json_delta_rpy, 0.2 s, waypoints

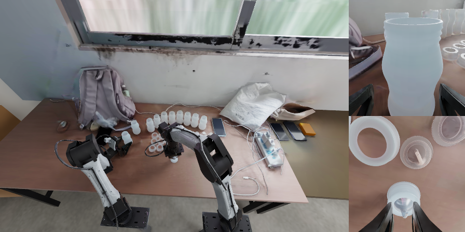R 296 27 34, -2 -2 -100, 33 -94 1, 24. L 385 335 36, 85 -52 -9, -52 -85 0, 74. Camera -87 -3 799, 67 4 -74, 6 -100 0

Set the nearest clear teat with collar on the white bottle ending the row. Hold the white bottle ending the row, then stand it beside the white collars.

{"right": {"rotation": {"roll": -0.1, "pitch": 0.0, "yaw": 0.0}, "grip": 0.24}, "left": {"position": {"x": 0.2, "y": 0.3, "z": 0.0}, "rotation": {"roll": -0.1, "pitch": -0.1, "yaw": 0.0}, "grip": 0.75}}
